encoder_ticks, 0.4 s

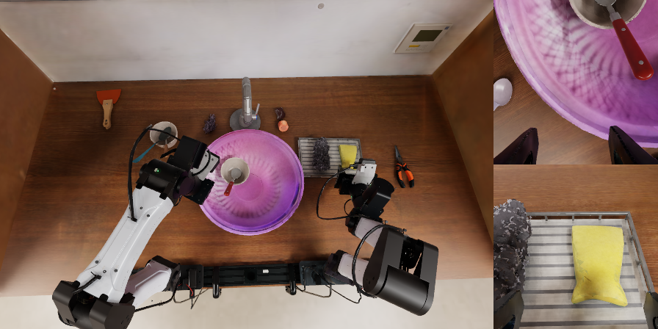R joints -25 82 12 40 -17 -12, 320 -346 81, 88 -9 -47, -9 -100 3, 74. L joints -24 74 69 -69 0 7, 240 143 191, 20 -11 -97, -51 -86 -1, 46. Camera 28 25 915, 36 -2 -93, -3 -100 1
1762,2976,2189,2499,1855,1911,74,1772,2887,2829,1259,2053,2128,46

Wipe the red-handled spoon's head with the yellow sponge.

1727,2905,2296,2259,1797,1839,74,1632,2981,2929,1226,1973,1889,46
